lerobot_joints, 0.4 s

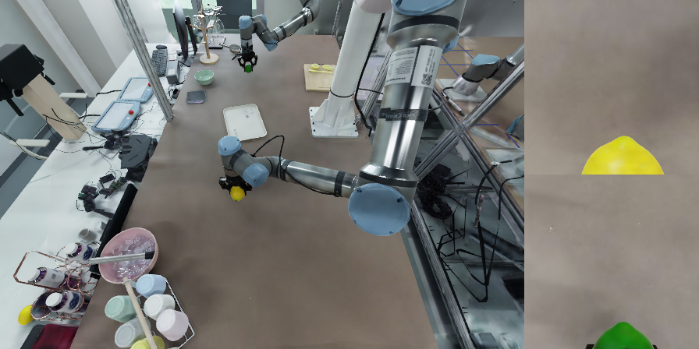R joints 54 -77 90 -73 125 -55, 533 -476 59, -1 0 -100, 98 17 -1, 50. L joints -57 -96 -91 -114 -127 49, 507 549 66, 0 0 -100, -100 4 0, 63. Camera 377 1057 922, 2 -58 -81, -100 -3 -1
{"right_j1.pos": 54.3, "right_j2.pos": -76.7, "right_j3.pos": 89.5, "right_j4.pos": -72.6, "right_j5.pos": 124.5, "right_j6.pos": -55.3, "right_grip.pos": 57, "left_j1.pos": -57.0, "left_j2.pos": -96.2, "left_j3.pos": -90.6, "left_j4.pos": -113.5, "left_j5.pos": -126.8, "left_j6.pos": 48.9, "left_grip.pos": 72}

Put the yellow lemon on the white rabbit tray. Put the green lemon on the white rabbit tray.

{"right_j1.pos": 54.2, "right_j2.pos": -74.4, "right_j3.pos": 94.9, "right_j4.pos": -80.1, "right_j5.pos": 124.6, "right_j6.pos": -55.2, "right_grip.pos": 11, "left_j1.pos": -57.1, "left_j2.pos": -97.7, "left_j3.pos": -97.1, "left_j4.pos": -105.7, "left_j5.pos": -126.8, "left_j6.pos": 48.9, "left_grip.pos": 25}
